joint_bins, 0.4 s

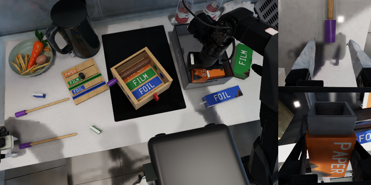R joints 16 116 -113 72 -5 31, 372 -237 144, -2 0 -100, -26 -97 0, 46. L joints 42 120 -82 54 -26 136, 276 493 52, -1 -31 -95, -100 2 0, 43. Camera 162 40 743, 29 -7 -96, -24 -97 0

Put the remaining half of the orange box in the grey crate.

107 141 137 104 132 74 0 128 128 128 128 128 128 112
